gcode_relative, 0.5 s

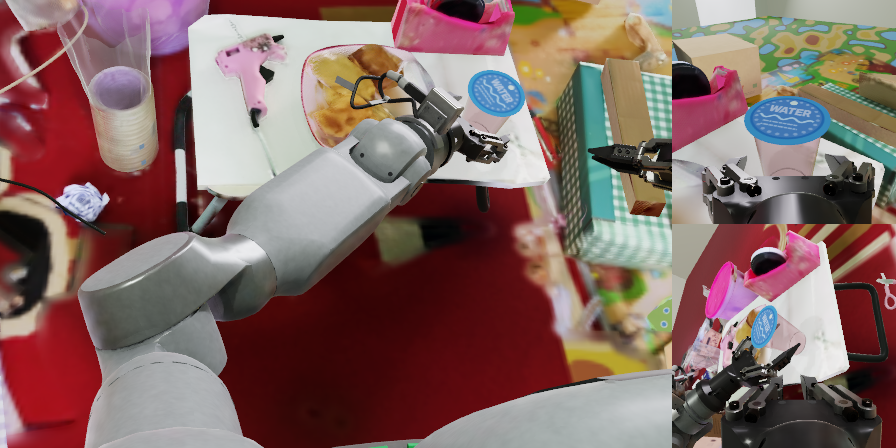R 529 -298 331, 54 65 -53, 2 -64 -77, 19. L 651 -192 247, 59 -66 -47, -75 -67 -1, 87. Camera 3 205 1080, 49 -17 -86, -9 -99 15

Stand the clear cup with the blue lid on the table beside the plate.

T1 G91 G1 X0.0 Y0.0 Z0.0 A0.0 B0.0 C0.0 S18.4
T2 G91 G1 X-24.7 Y28.4 Z19.0 A0.0 B0.0 C0.0 S87.9
